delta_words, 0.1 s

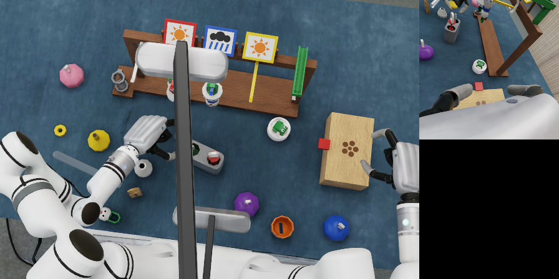R 355 1118 277, -64 58 50, 34 -38 86, 52, tips -3 87 134, -15 130 153, -14 79 81, -30 80 71, -46 83 61. L -72 1250 326, 85 51 -16, 18 0 98, 30, tips 0 90 125, 20 118 147, 18 80 81, 34 81 71, 54 79 71. Camera 1354, 0 97 26, 100 0 0

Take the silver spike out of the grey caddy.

R up 2 near 1 tipaway 1 open 6t500500500i500499500 L right 0 tipaway 0 close 1
